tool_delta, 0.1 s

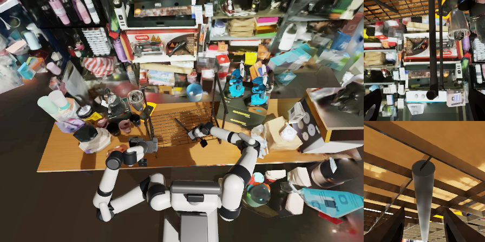R 40 1239 614, -30 89 35, -76 0 -65, 39. L -209 912 428, 2 64 77, -100 -1 4, 89. Camera 1389, -2 86 50, 100 2 0

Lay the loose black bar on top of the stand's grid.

R499500495500500500501
